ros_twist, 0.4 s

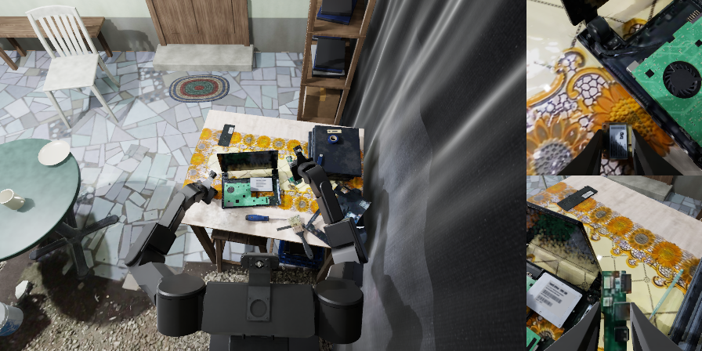R 606 -111 162, 68 43 -59, 54 -84 0, 25. L 540 241 13, 48 -35 -81, -59 -81 0, 25. Camera -105 -28 1265, 51 3 -86, 4 -100 -2

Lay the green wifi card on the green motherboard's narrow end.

right_twist: {linear: {x: -0.056, y: 0.042, z: -0.098}, angular: {x: -0.24, y: 0.35, z: -0.51}}
right_gripper: {position: 0.000}
left_twist: {linear: {x: 0.000, y: 0.000, z: 0.000}, angular: {x: 0.00, y: 0.00, z: 0.00}}
left_gripper: {position: 0.019}
